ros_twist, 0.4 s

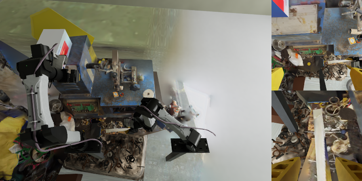R 166 79 61, -4 81 -59, 100 4 -1, 47. L 275 351 576, 46 -2 -89, -1 -100 1, 94. Camera -163 -9 1193, 50 1 -86, 0 -100 -1

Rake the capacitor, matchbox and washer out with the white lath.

right_twist: {linear: {x: 0.007, y: 0.074, z: -0.008}, angular: {x: -0.01, y: 0.01, z: 0.14}}
right_gripper: {position: 0.046}
left_twist: {linear: {x: 0.000, y: 0.000, z: 0.000}, angular: {x: 0.00, y: 0.00, z: 0.00}}
left_gripper: {position: 0.094}
